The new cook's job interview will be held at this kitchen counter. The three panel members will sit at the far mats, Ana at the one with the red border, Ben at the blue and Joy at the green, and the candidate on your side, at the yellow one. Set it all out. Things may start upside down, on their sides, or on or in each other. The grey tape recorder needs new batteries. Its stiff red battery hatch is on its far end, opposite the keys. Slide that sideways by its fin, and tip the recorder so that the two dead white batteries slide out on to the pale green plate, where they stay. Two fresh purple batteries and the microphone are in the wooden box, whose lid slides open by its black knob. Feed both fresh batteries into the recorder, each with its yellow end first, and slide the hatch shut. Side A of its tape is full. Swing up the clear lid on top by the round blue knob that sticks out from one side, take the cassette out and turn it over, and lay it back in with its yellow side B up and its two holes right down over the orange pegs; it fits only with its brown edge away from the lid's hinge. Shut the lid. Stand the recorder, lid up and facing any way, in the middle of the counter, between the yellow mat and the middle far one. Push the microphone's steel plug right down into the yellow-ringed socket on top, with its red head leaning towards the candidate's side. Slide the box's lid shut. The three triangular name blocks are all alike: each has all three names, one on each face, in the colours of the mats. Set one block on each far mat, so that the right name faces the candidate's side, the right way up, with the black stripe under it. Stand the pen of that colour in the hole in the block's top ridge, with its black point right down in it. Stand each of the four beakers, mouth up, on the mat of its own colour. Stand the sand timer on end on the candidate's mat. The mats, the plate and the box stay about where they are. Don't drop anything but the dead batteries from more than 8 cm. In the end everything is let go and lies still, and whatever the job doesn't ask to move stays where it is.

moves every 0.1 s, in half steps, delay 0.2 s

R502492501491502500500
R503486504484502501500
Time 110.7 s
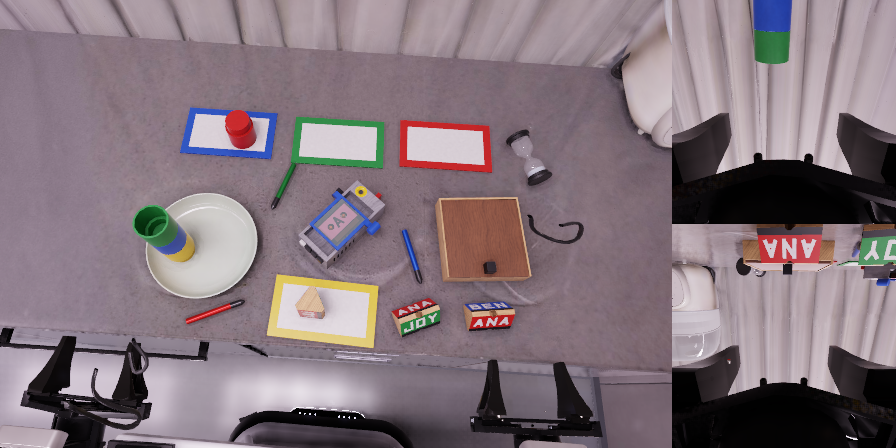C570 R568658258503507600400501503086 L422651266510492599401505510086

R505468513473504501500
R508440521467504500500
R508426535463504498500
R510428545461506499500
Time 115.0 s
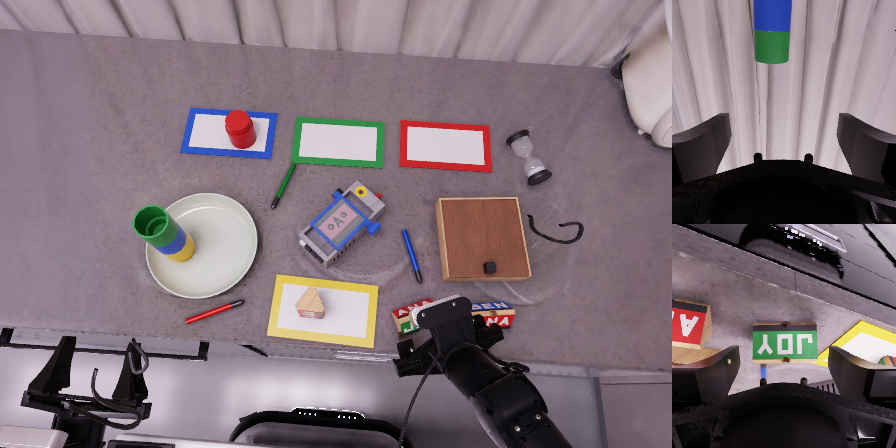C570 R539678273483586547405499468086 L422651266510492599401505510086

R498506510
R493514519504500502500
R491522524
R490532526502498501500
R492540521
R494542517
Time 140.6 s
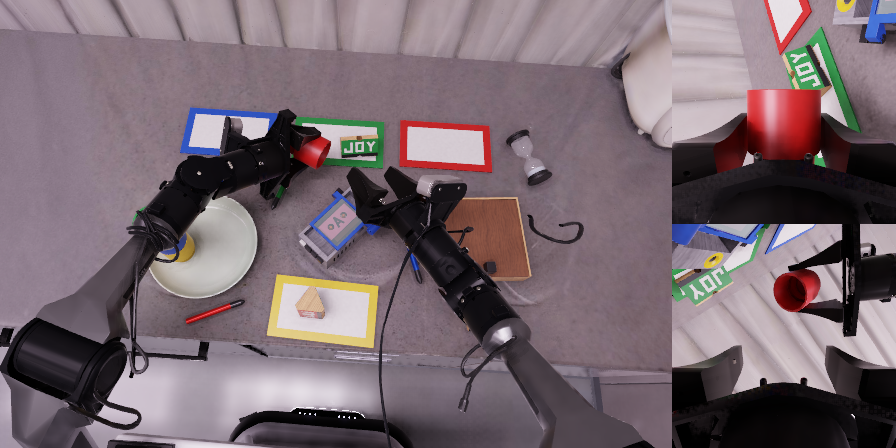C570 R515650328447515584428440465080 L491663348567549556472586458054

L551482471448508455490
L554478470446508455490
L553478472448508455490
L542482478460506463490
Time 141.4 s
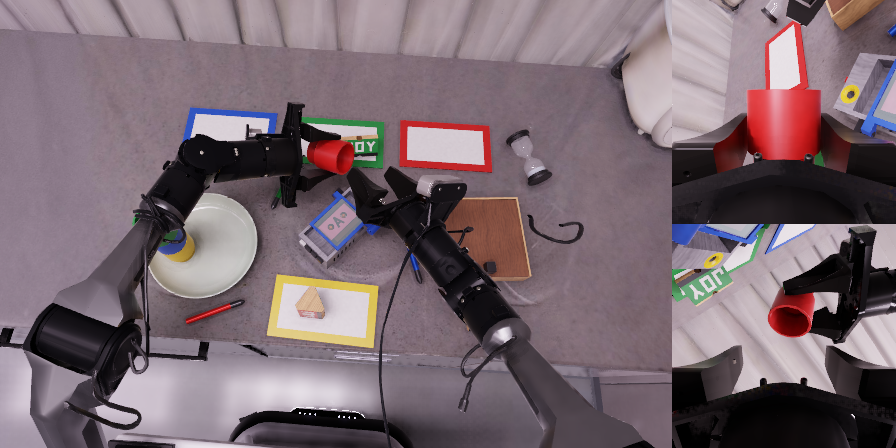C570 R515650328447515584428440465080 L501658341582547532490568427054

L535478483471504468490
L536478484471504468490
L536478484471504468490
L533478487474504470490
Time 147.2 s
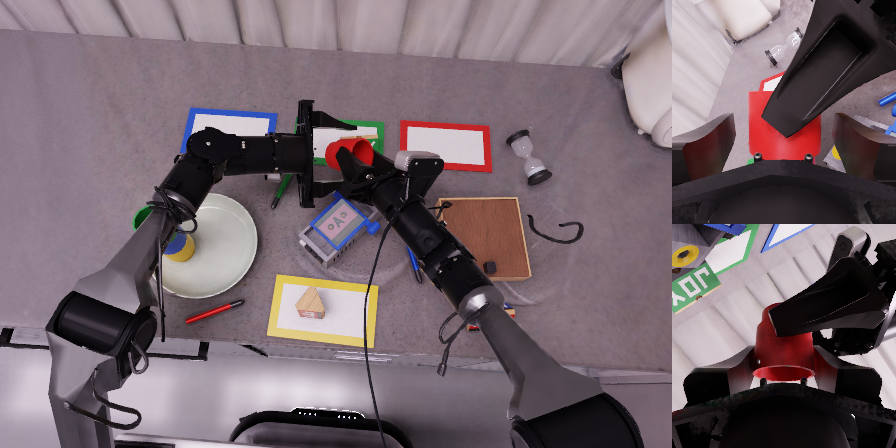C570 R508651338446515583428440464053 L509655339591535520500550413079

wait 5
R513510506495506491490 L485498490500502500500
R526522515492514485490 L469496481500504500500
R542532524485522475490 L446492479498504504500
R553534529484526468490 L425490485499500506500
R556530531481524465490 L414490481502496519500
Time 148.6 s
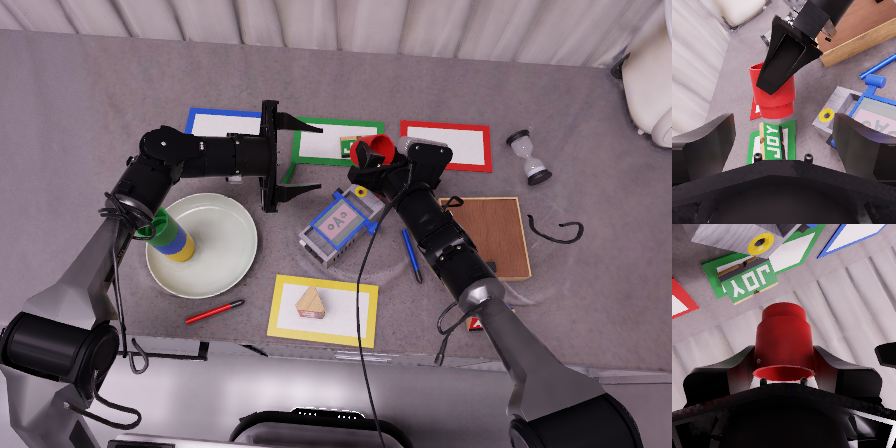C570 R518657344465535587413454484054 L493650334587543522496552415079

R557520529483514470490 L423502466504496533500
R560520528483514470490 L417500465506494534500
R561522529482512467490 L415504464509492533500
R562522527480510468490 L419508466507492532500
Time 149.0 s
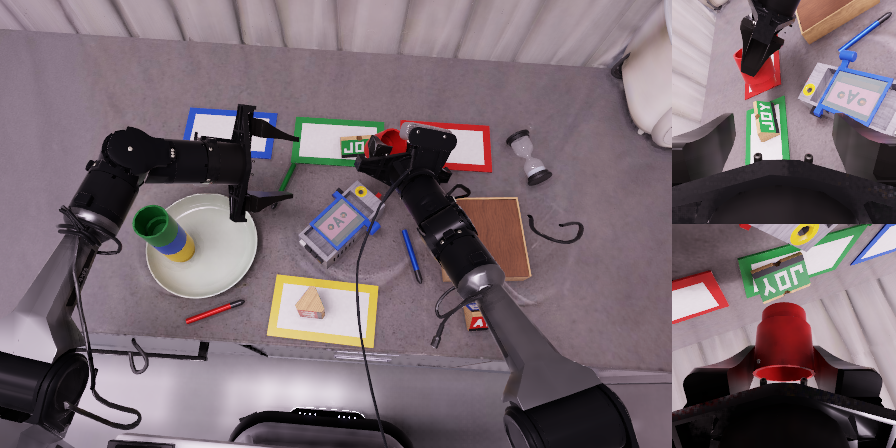C570 R524660348476546585407463494054 L483646328580555524487555418079

R560522526478508467490 L418512468507492532500
R558522523477506469490 L415514469506490534500
R558522523477506469490 L413518468506490534500
R546514515483504476490 L435524483503492526500
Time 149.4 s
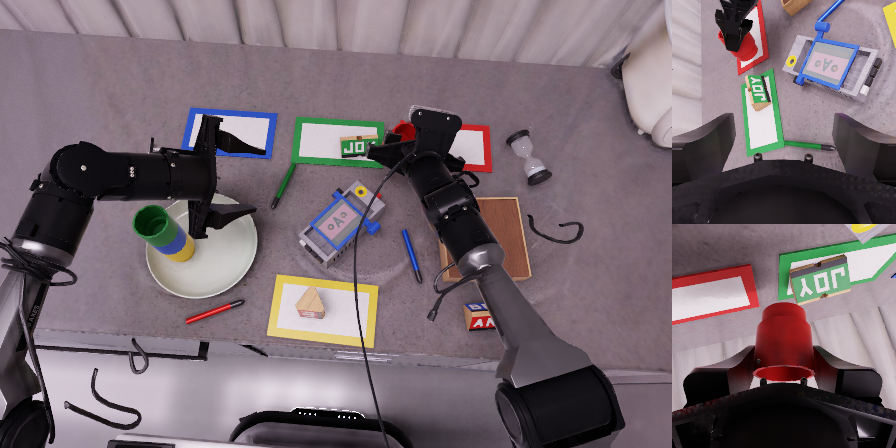C570 R531663353488558581403476502054 L471642320570565530479558421079

R546514515483504479490 L434526484503492526500
R546512520483504481490 L426528483506490529500
R551512524480504477490 L415526478508490535500
R544508514483502481490 L430526489505492527500
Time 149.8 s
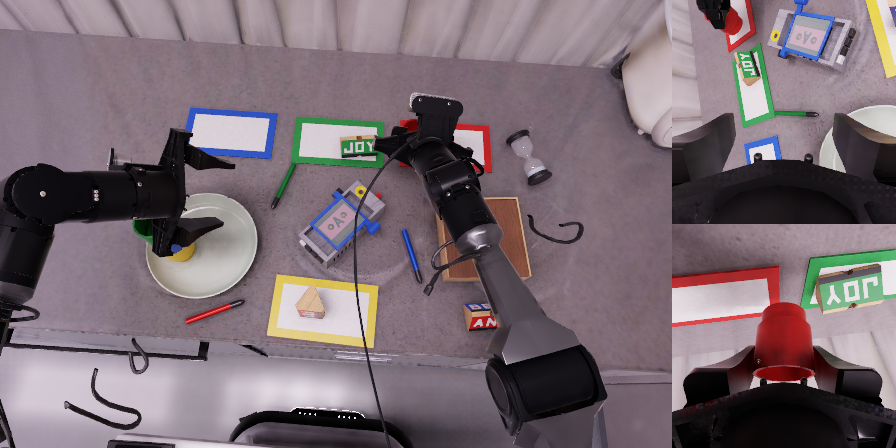C570 R536667357495566575401486505054 L461639313560572535474559424079

R540508510486502482490 L429528491507492528500
R537508511487502485490 L422532487508490530500
R537506515487502485490 L410532484510490536500
R534502507491502487490 L430532498506492529500
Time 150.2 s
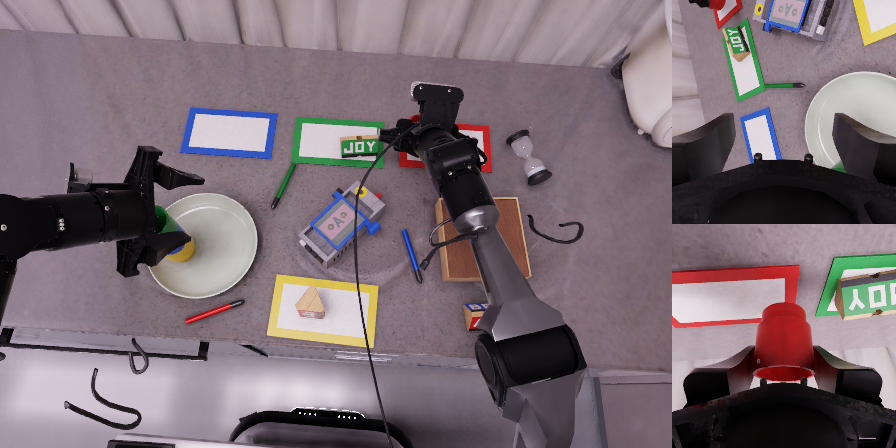C570 R540670361499573569401492507054 L451637307550576541469560426079

R530500503493502488490 L427534501508492530500
R526498501496502489490 L417540498509490533500
R525494503498502490490 L406540493509490537500
R524492500498502490490 L398538496512488539500
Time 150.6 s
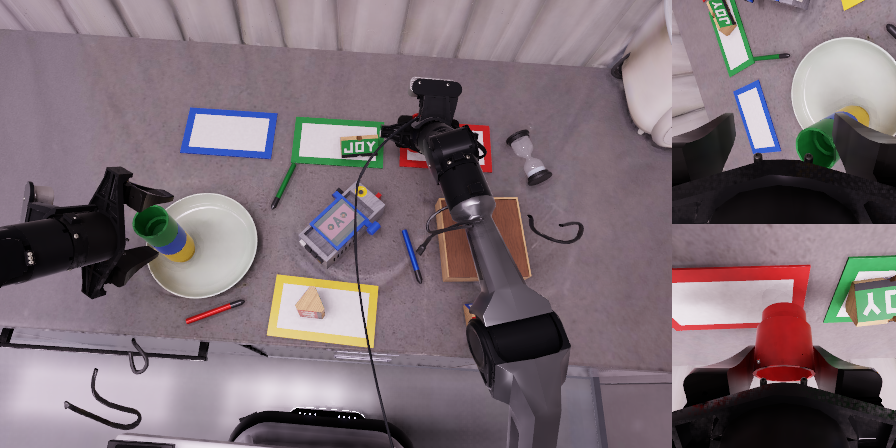C570 R541673364501575566400495507054 L441636301540579547464561429079

R524488496498502490490 L396538499513488542500
R525484494497502492490 L400540501513488542500
R526482492499502493490 L397538502513488542500
R526482492500502491490 L393538502514486544500
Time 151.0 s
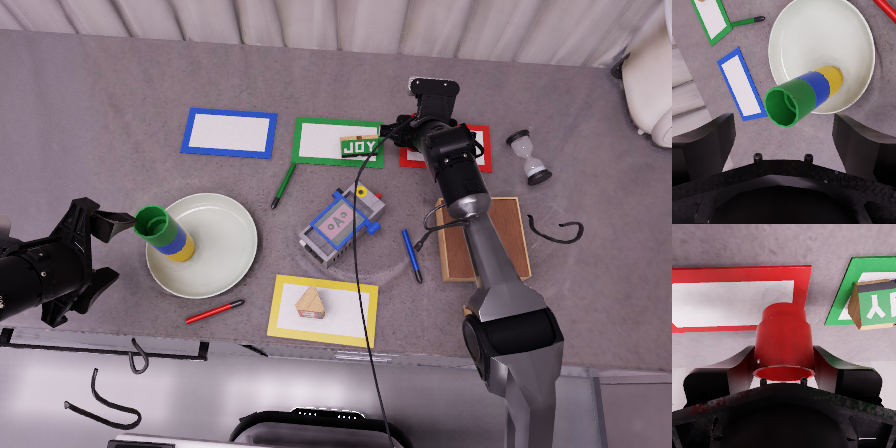C570 R541674365501576565400496507054 L429637294525580554458559431079

R526482492500502491490 L397536507513488542500
R521484492499502493490 L395536506513488544500
R517486492498500495490 L392536504512488545500
R509488495 L398534505510488545500
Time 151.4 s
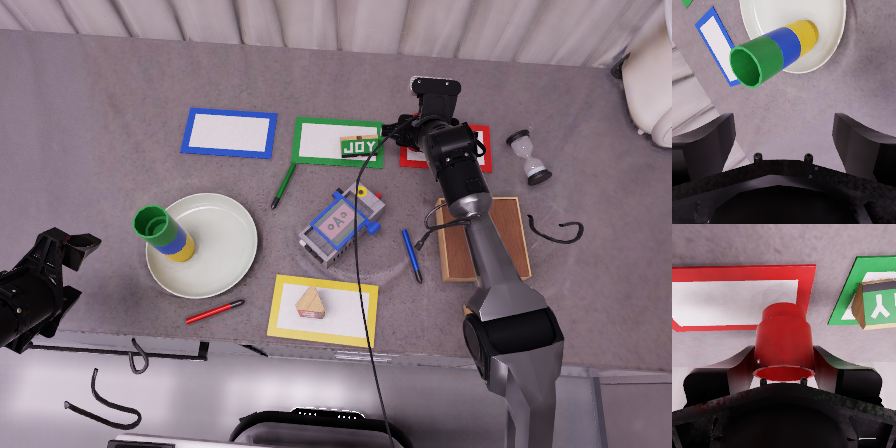C570 R542674365502576565400497507054 L416639288509578562453558434079

R503500499 L396532504510488545500
R498512504503500499490 L397530502510486545500
R497518505 L403528503507488541500
R496524505 L413526505504488537500
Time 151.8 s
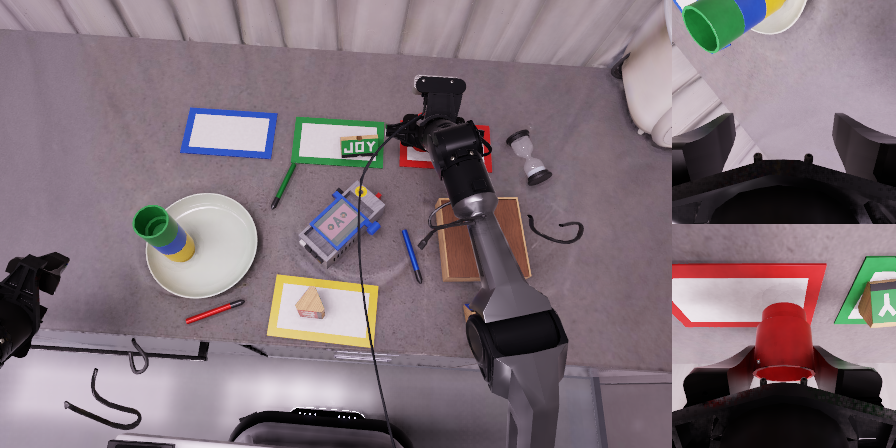C570 R544673364504577564400499507054 L405642283493574567448555435079

R496522505 L422524510502490534500
R494522504501500503490 L430522513501492531500
R493516506 L435520516500494529500
R493510506 L441518516497494525500
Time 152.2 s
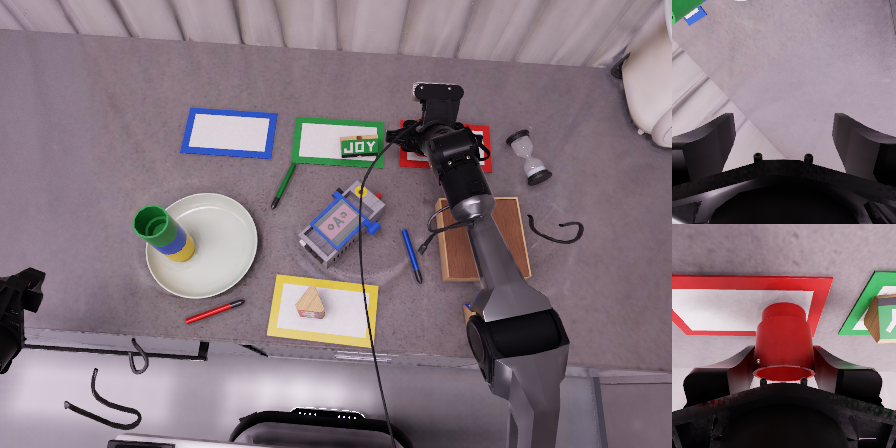C570 R545677363505577564400501507054 L397644278481569570446552434079

R493512506 L446518516496494522500
R494516504 L448518517497494521500
R494514504 L453518520496496518500
R494514504 L458516524496498518500
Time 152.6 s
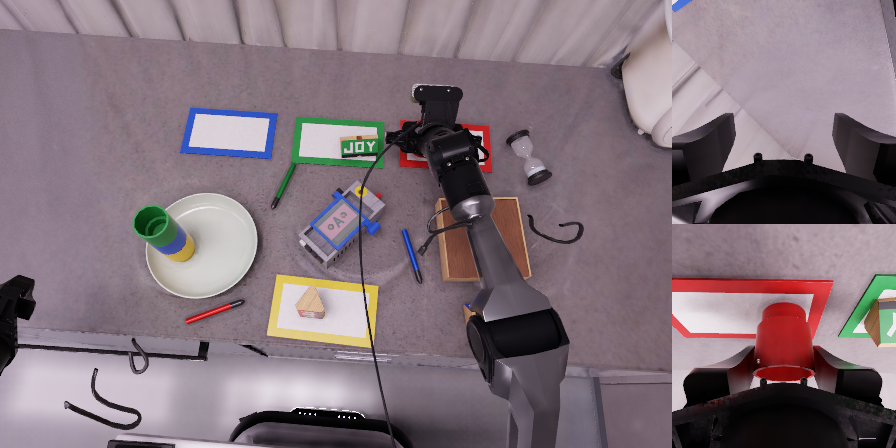C570 R545677363505577564400501506054 L393644276475567570446551433079

R493512506 L460514528494498517500
R493514506 L462514529495500515500
R494516504501502503490 L462514529495498515500
R494516504 L462514529495500515500
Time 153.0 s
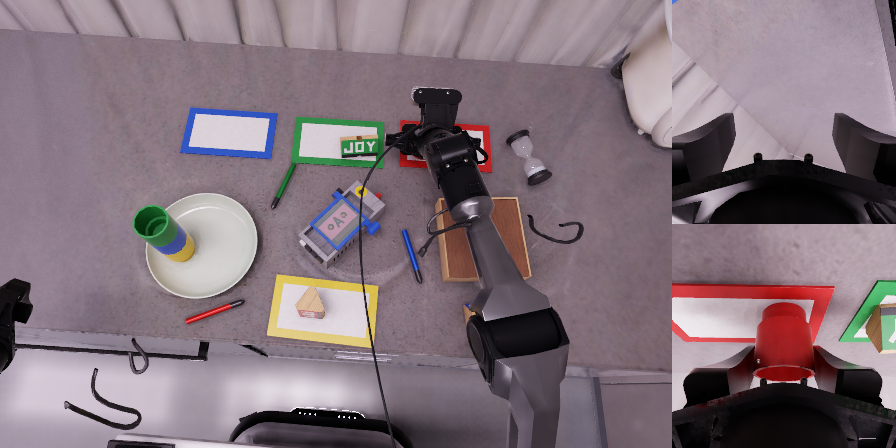C570 R545679363505577564400501506054 L392645275473566570446550432079

R494512504 L468512525498500514500
R492512503 L476510522498500510500
R492512503 L484504515499500506500
R492512503 L492500507
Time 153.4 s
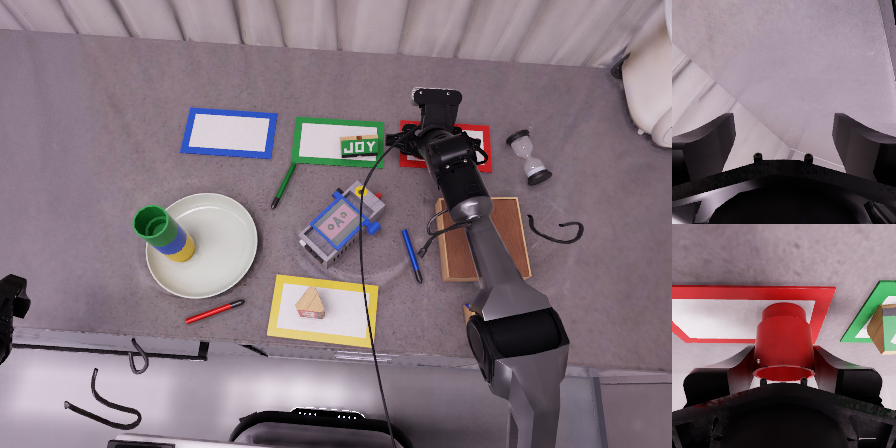C570 R545679363505577564400501507054 L389646277470566569444547432079

R492512503 L496498503
R493510501
R496510500
R496508500
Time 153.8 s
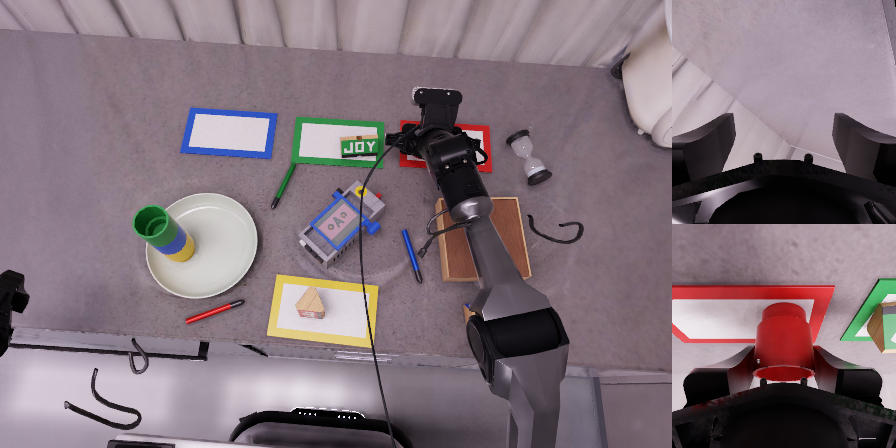C570 R545679364505576565400500508054 L388646279469565569443545431079

R498508499
R498508499
R500508500
R500508500
R500506500
R500506500
R500506500
R500506500
R500506500
R500504500
R500504500
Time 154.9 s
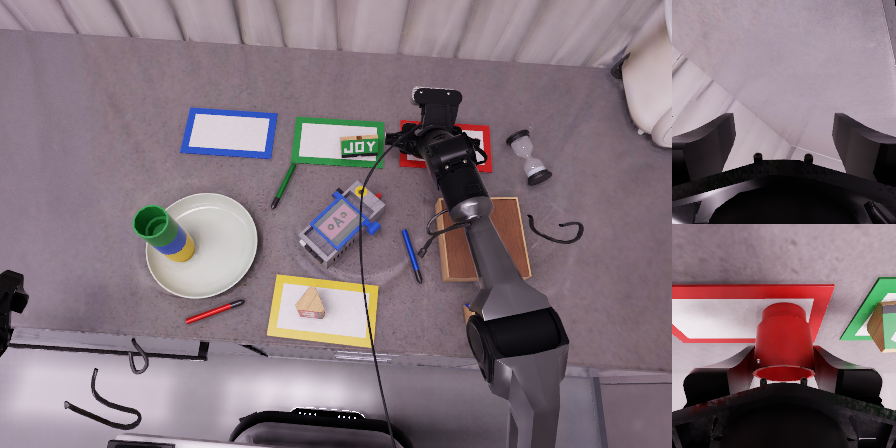C570 R545679364505576565400500508054 L388646279469565569443545432079

R500504500
R501504498
R501504498
R501504498
R499504497
R499504497498500499527
R501504498498500499527
R501502498498500499522
R501486498
R500472500
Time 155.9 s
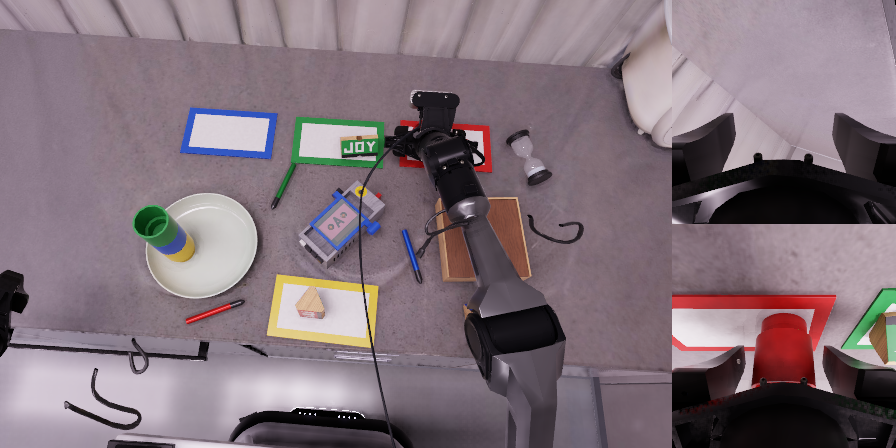C570 R545683364505577563400500508077 L388646279469565569443545432079

R500472500
R500474500
R499470497
R499468493
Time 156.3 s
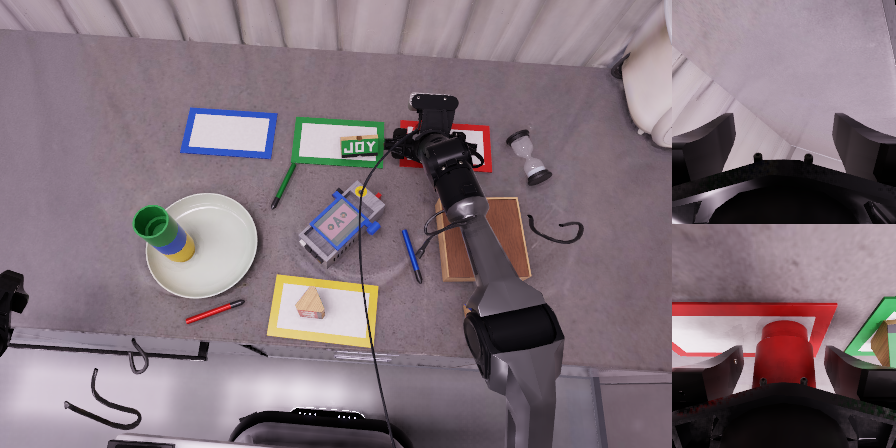C570 R545683364505578562400500508079 L388646279469565569443545432079

R501470485500500500500
R500474476
R500474467
R498470462
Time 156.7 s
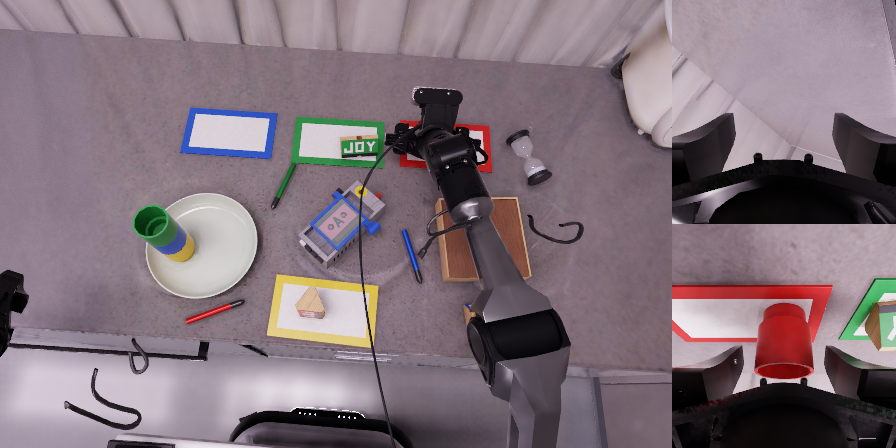C570 R545678362505577564400500508079 L388646279469565569443545432079

R496466463
R496462463
R489472453497496501500
R486482440496494500500
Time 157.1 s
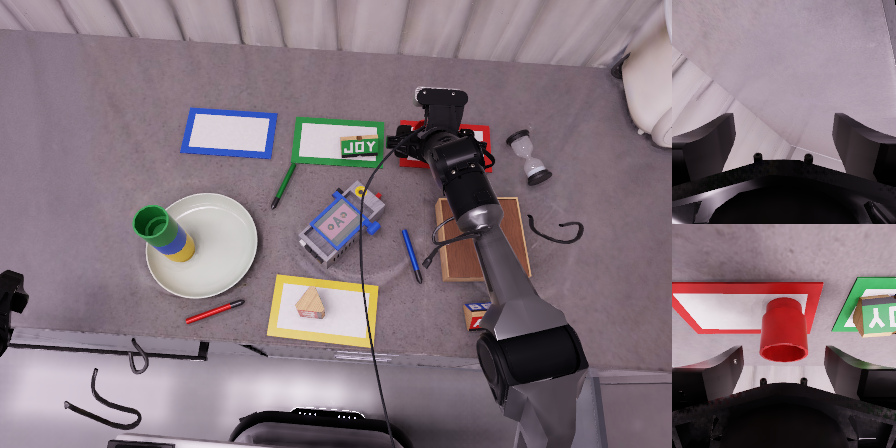C570 R544671357505577564400500508079 L388646279469565569443545432079

R475492431496492500500
R464496427497490501500
R456498428497490501500
R469504454499492502500
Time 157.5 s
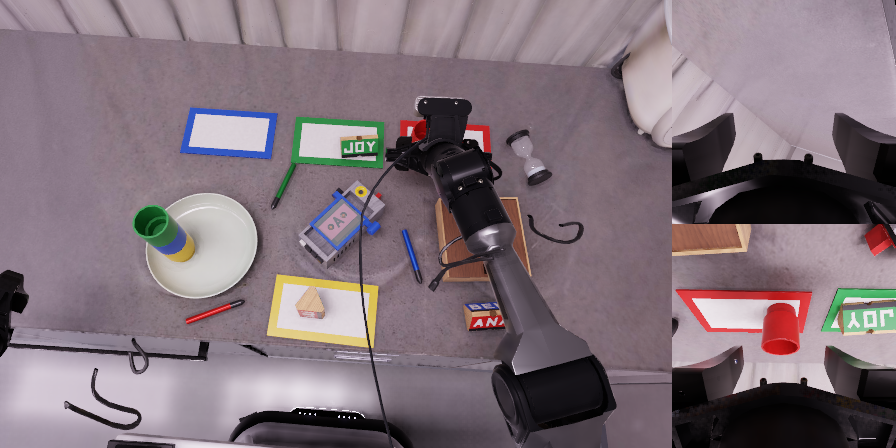C570 R542665346503578563400500505079 L388646279469565569443545432079

R470508455497494501500
R465512448497492501500
R460516435496492500500
R467516453497492501500
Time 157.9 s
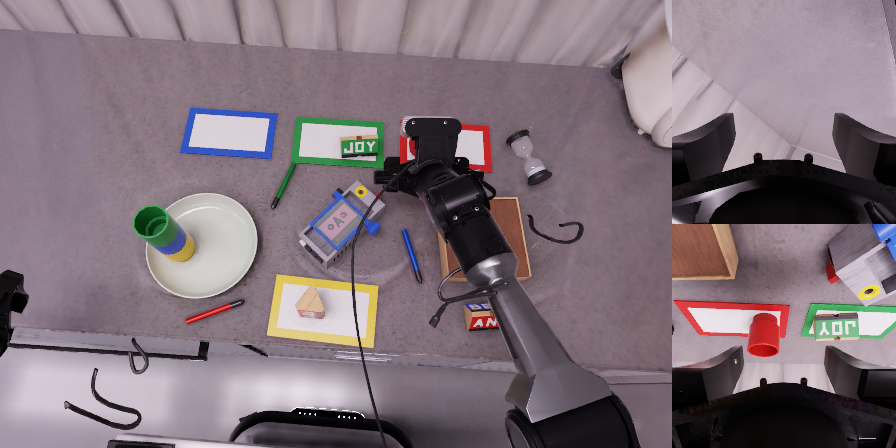C570 R536661336499578563400499500079 L388646279469565569443545432079

R465518452497492501500
R463520447496492500500
R459524436496492500500
R467524453496492498500
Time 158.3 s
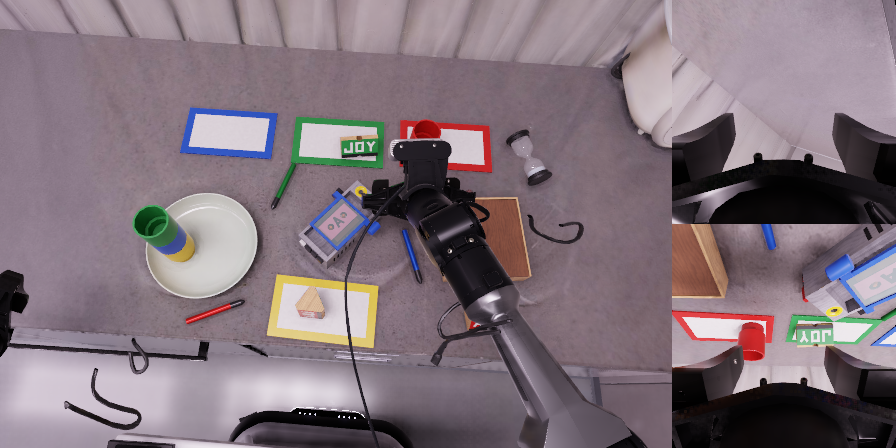C570 R530659325495578562400497496079 L388646279469565569443545432079

R467526453496492498500
R462528449495492497500
R458530438494492499500
R466530455495492497500
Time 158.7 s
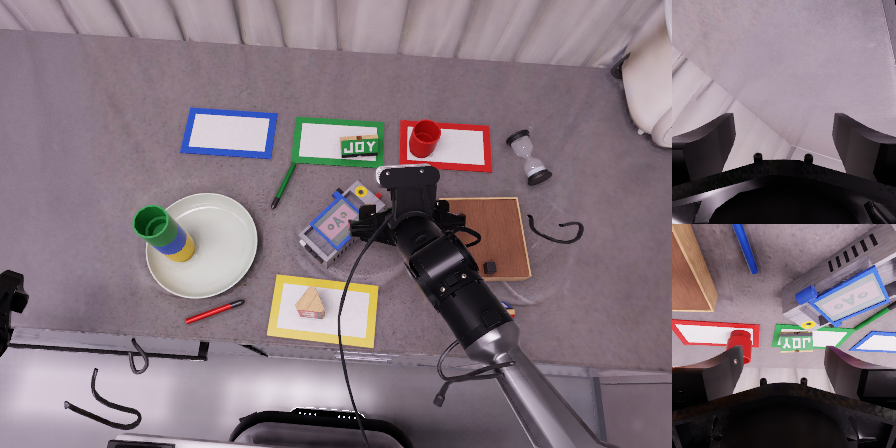C570 R525658316492578562400497491079 L388646279469565569443545432079

R467532453493492497496
R463536447493492497500
R457538436493490497500
R467538453494494495500
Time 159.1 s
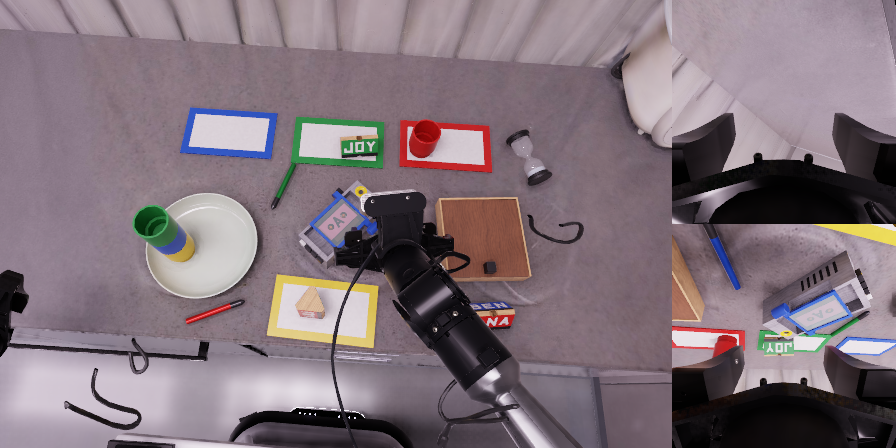C570 R518656305487577562401494486077 L388646279469565569443545432079

R469540454494492495500
R464542450494492495500
R458546438493490492500
R468544456493492492500
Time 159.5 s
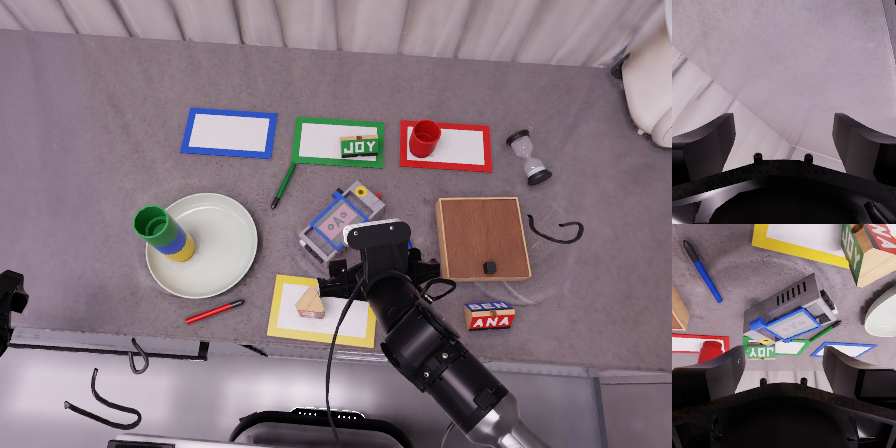C570 R512656295482576562402492481076 L388646279469565569443545432079

R467548458495492491495
R462554453496490489494
R456558448496488489500
R465552461496490489500
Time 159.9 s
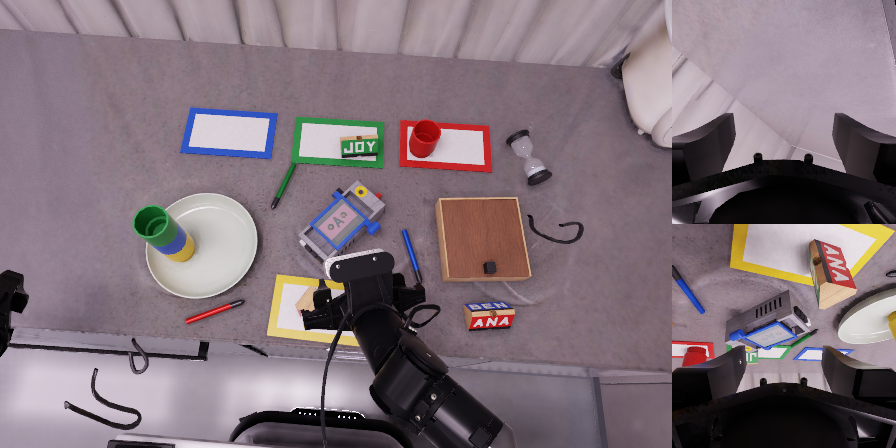C570 R505656286477576561403491476072 L388646279469565569443545432079

R471554473499490488500
R472558480500490487500
R475560484500490487500
R478560485498492486500
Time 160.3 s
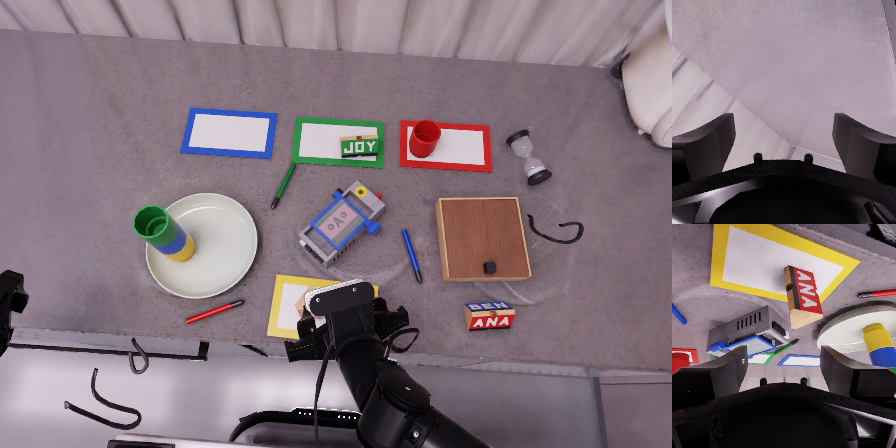C570 R499659278473575561405491470070 L388646279469565569443545432079

R483558490499494484500
R487560494497494483500
R490562498498496481500
R492566498496496480500
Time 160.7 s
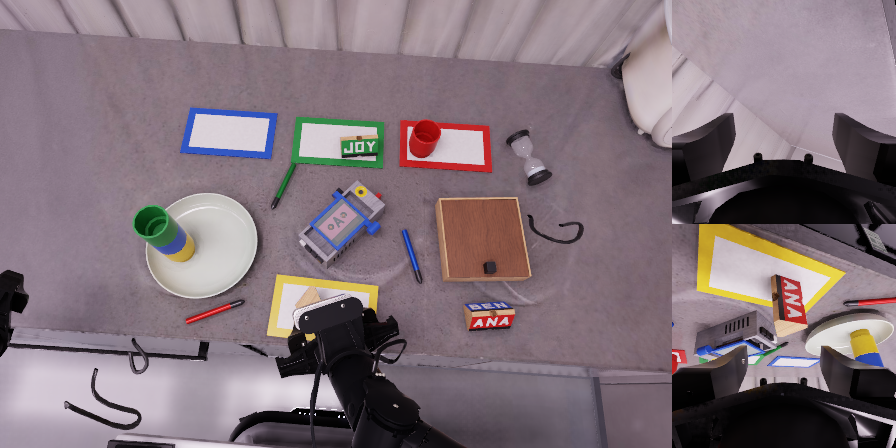C570 R496660275471574561406491466070 L388646279469565569443545432079

R492568498497496479500
R494568499497494479500
R496564503497496479500
R500560504496498480500
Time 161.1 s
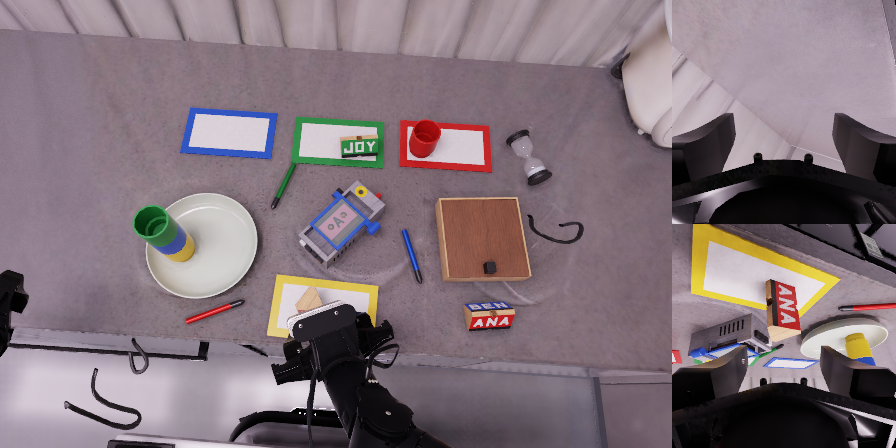C570 R495661273470573561407492464070 L388646279469565569443545432079

R501556507495500482500
R502556505495500482500
R502556505496500480500
R502556505496500480500
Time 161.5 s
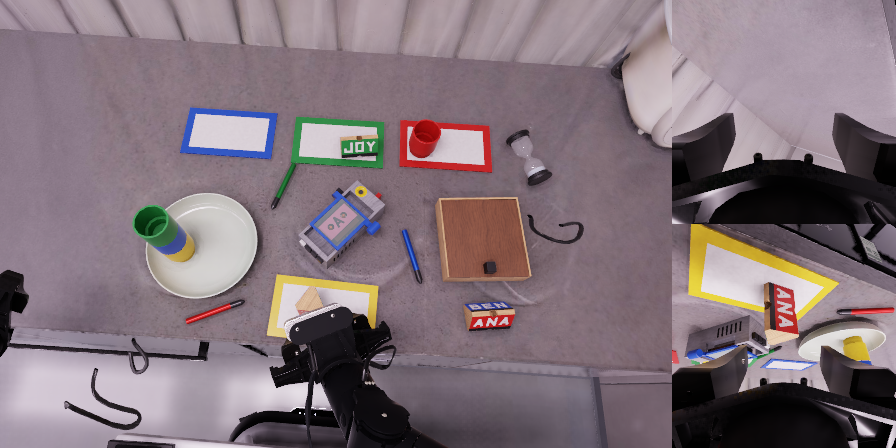C570 R494662273470574561407493463070 L388646279469565569443545432079

R504548506496500485500
R505532504496500489500
R505516503498500495500
R502506501
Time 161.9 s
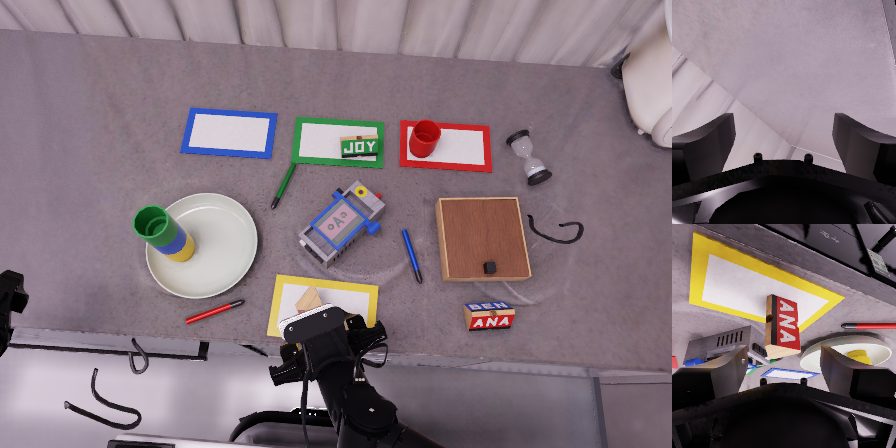C570 R494668273474576559407498462070 L388646279469565569443545432079

hold
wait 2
R498506510
R491512518501500503500
R491518524
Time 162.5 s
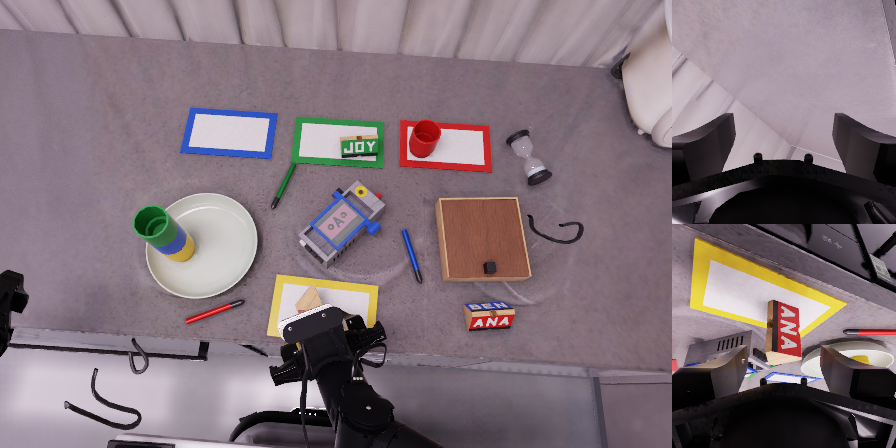C570 R494669273475577559407499462070 L388646279469565569443545432079

R490520526
R491522524501502503495
R491524524501502503495
R491524524
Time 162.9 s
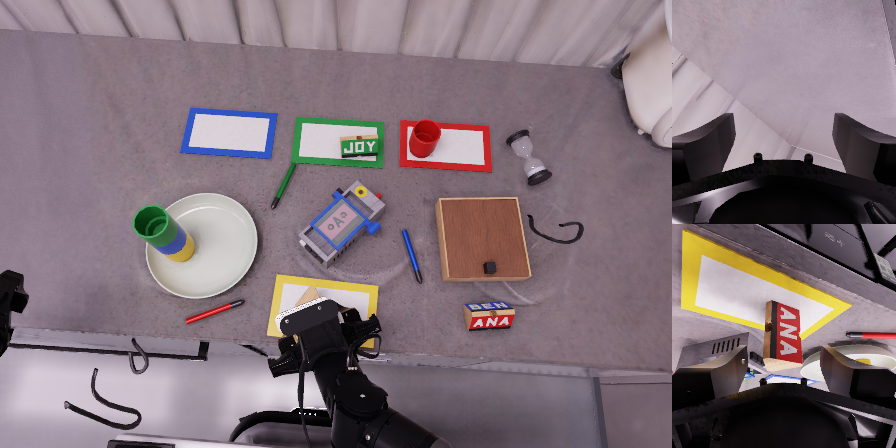C570 R492673276475577559408499461069 L388646279469565569443545432079

R492522525
R493522523
R493520523
R495520520499504502500
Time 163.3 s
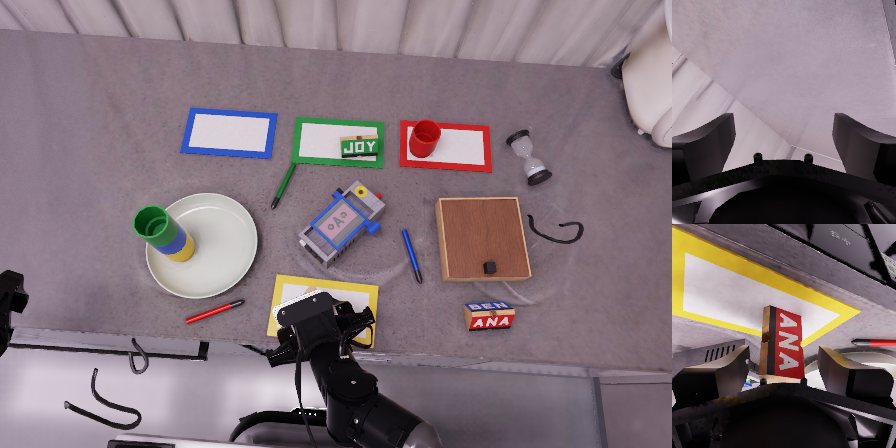C570 R491678280475576559408500461066 L388646279469565569443545432079

R497518516500504500500
R498508513
R498496508
R499488506
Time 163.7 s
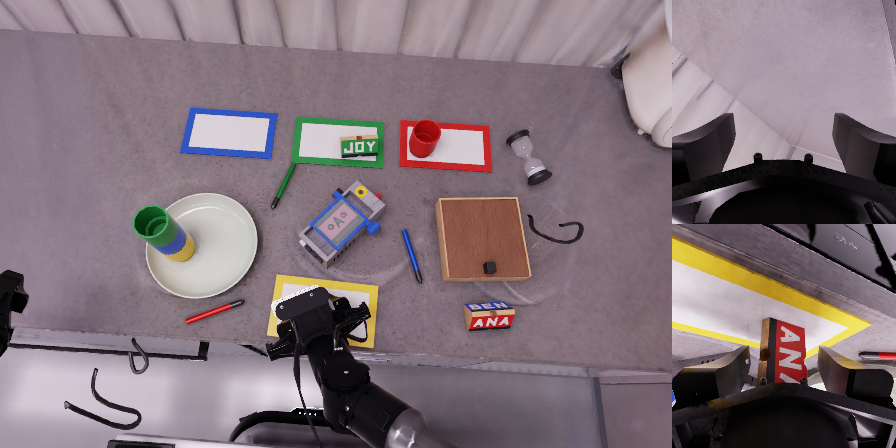C570 R490684282476577559408501461066 L388646279469565569443545432079

R499486506500504504500
R501486507
R501486507
R500486504500504504460
R499488502501502503460
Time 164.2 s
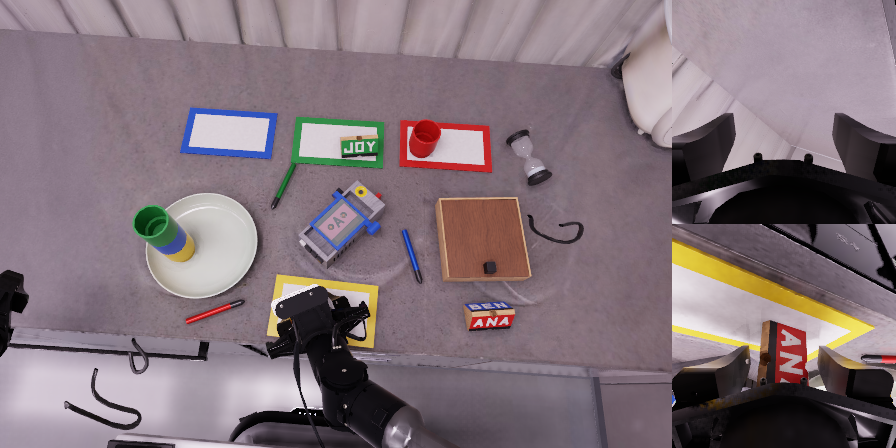C570 R490684283476577559408501461066 L388646279469565569443545432079

R499490502501500503460
R500492500502500501460
R500492500502500501460
R500492500502500501460
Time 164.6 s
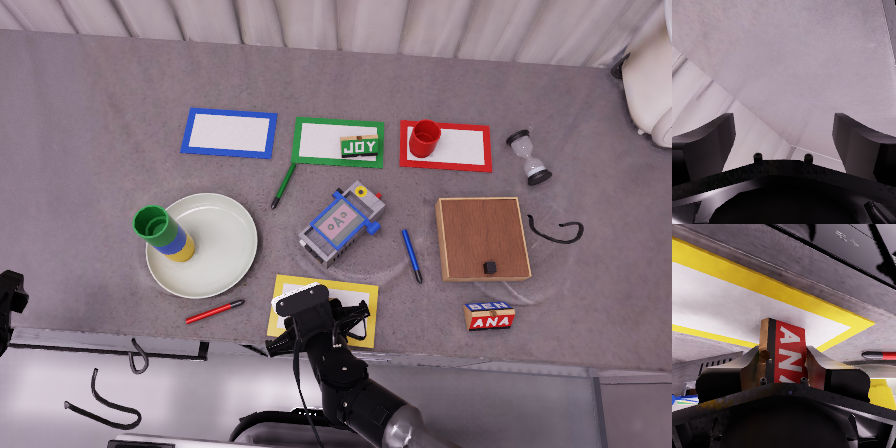C570 R490684283476577559407500462041 L388646279469565569443545432079

R504480500501500498490
R508468497498500495490
R504462500499500497490
R500462500501500503490
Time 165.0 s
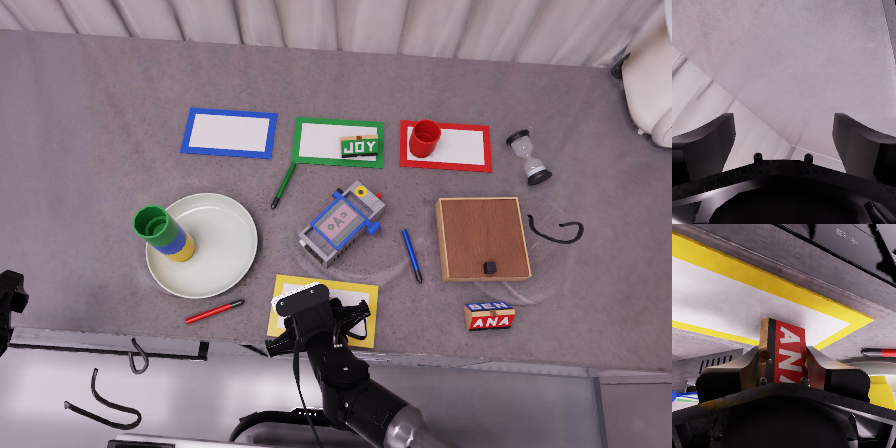C570 R490682283476577559407500462041 L388646279469565569443545432079

R497476501
R499488502
hold
hold
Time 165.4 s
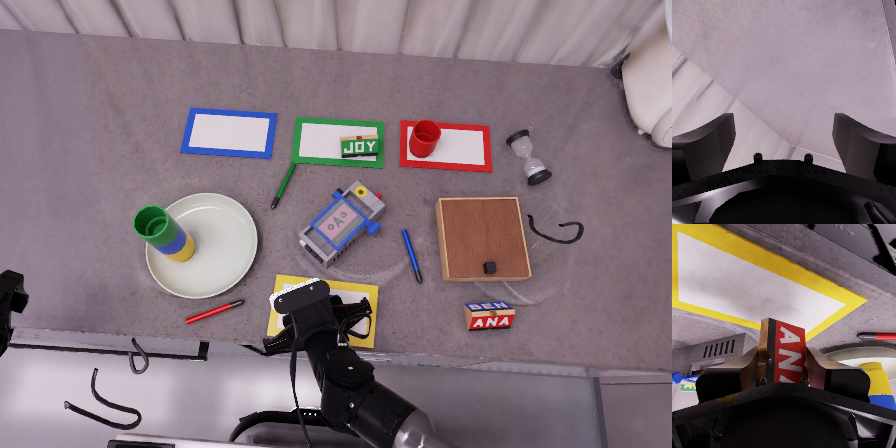C570 R490677283475577559407499462041 L388646279469565569443545432079

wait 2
R490492502505488503490 L517500501498508499500
R481484502511478505490 L534500503497516496500
R477474502517466510490 L558498508498528495500
R479468501523458511490 L577492510498536495500
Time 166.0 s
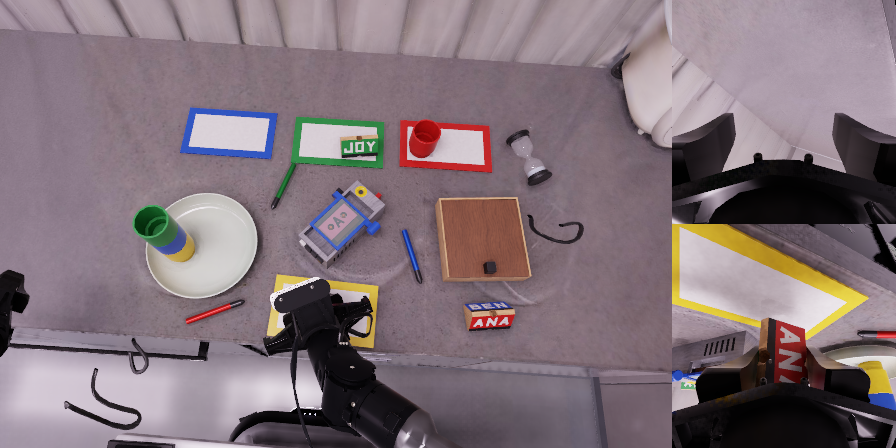C570 R490676284474576559408499461041 L388646279470566569442545432079

R484462501528454511490 L589486513501542494500
R484460501530454512490 L594478511503544495500
R486470498520466509490 L569480508504532495500
R486470496522466510490 L570480507504534495500
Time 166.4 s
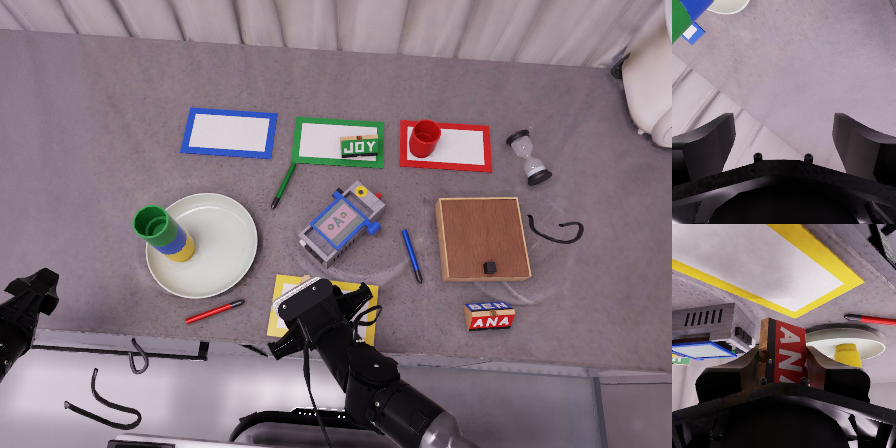C570 R488670285458567561418500443041 L400647281486568572432546443079

R486466496526464510490 L579480506505538494500
R486474493519472511490 L566480505505532494500
R484468492523470513490 L573480506503534493500
R484464492526468515490 L581480507502538490500
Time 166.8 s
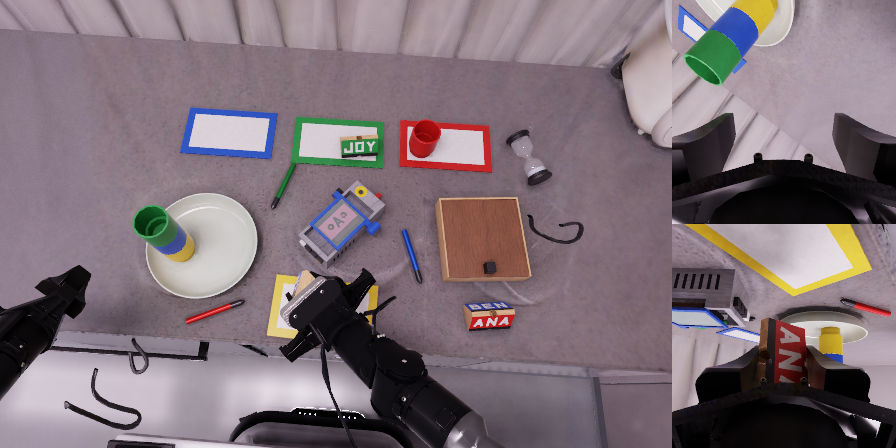C570 R488664287445557561429506430041 L411645282501567574423548458079

R486470493520474514490 L566484505502530492500
R484466492523474517490 L573484506502534492500
R482460491525470521490 L582484508502538490500
R483466490520474518490 L568486506502532492500
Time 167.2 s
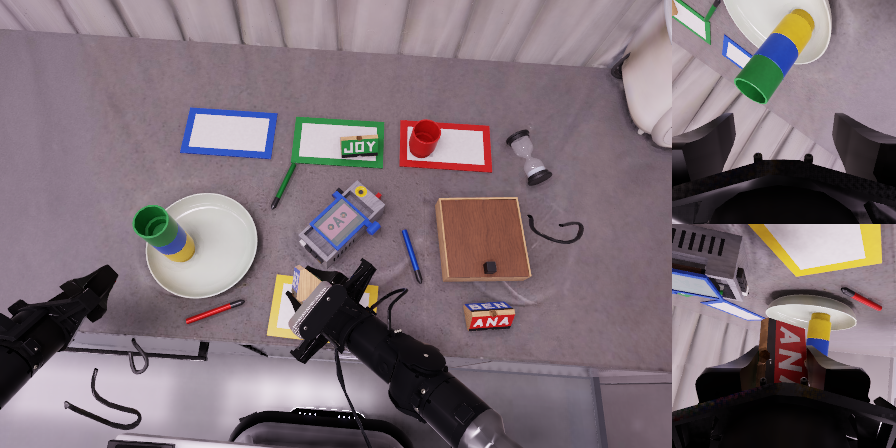C570 R488660287436548560439515422041 L420642283515565575418550473079

R483462490522474519490 L575486505501534489500
R484458488525470521490 L584484504501540489500
R485464489522476519490 L572486501501532489500
R486462487524474520490 L577484501501536489500
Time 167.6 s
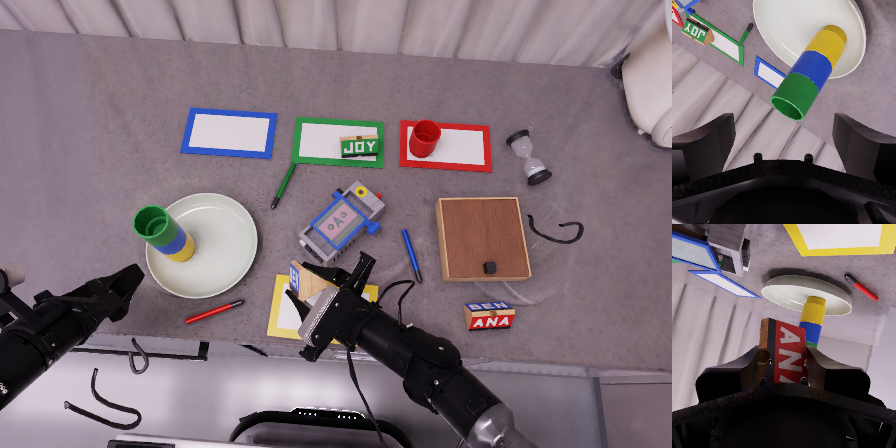C570 R487656288426538556449524417041 L430641285529564572415552488079

R488464488525470521490 L586482501499540488500
R487470490517476519490 L573482499501534489500
R489474490517476519490 L580482496500536487500
R493476497519476520490 L588482495500542487500
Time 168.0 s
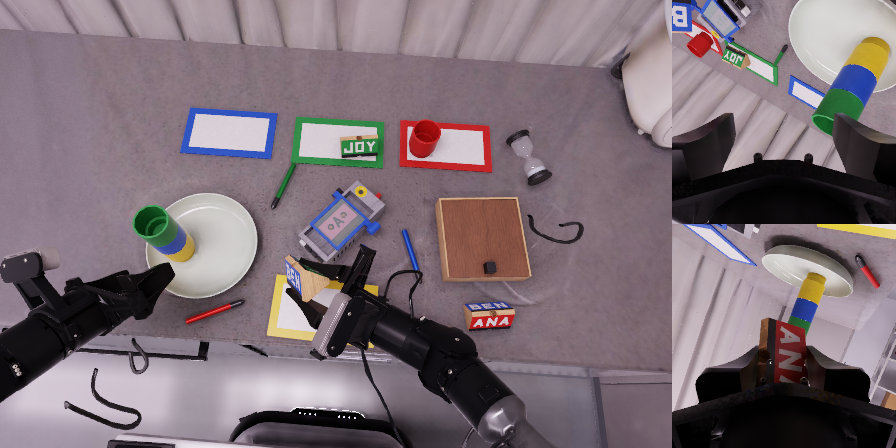C570 R487650287418525551460537416041 L441640286543563565416554504079

R494478499513482519490 L575480491499534488500
R496480503510484520490 L582480490500538487505
R497478507508486520490 L589478489500542487505
R497478507506490520490 L575480487500536487500
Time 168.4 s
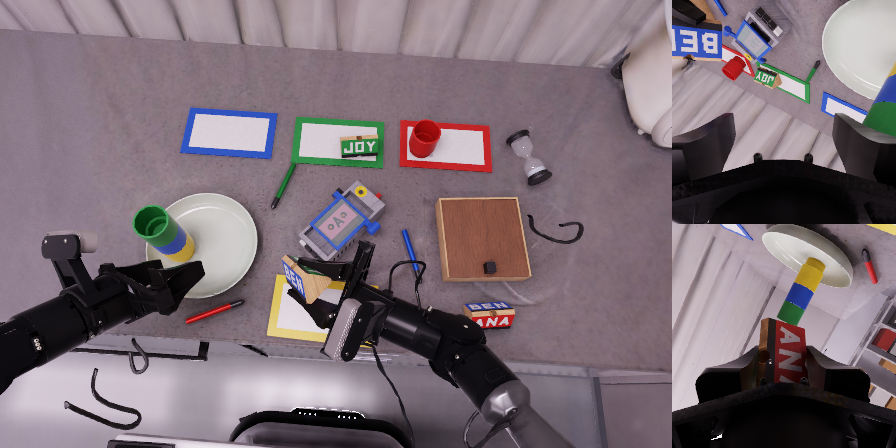C570 R487648287412518543469546417041 L451639288555561557419556518080

R498480510502494519490 L580478485500540487500
R498482510498496519490 L586476483499544484500
R497482512496498518490 L576476481498538486500
R496482509496498518490 L572478479498536486500
